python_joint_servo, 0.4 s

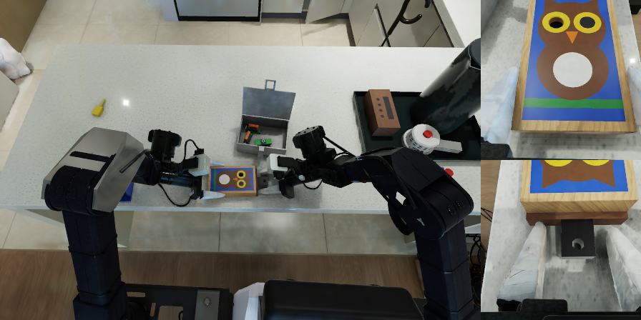R joints 32 136 -72 -10 44 -47, 333 27 10, -5 82 -57, 100 5 -1, 44. L joints -8 125 -48 -13 -61 66, 327 139 28, 5 -90 -44, -100 -6 0, 76. Camera 72 74 691, 43 2 -90, 4 -100 0
right.servo_j([0.554, 2.370, -1.256, -0.174, 0.763, -0.814])
right.gripper.move(0.044)
left.servo_j([-0.133, 2.177, -0.841, -0.226, -1.071, 1.155])
left.gripper.move(0.076)

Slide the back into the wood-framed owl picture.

right.servo_j([0.494, 2.269, -1.198, -0.113, 0.784, -0.853])
right.gripper.move(0.045)
left.servo_j([-0.139, 2.176, -0.844, -0.216, -1.057, 1.159])
left.gripper.move(0.036)
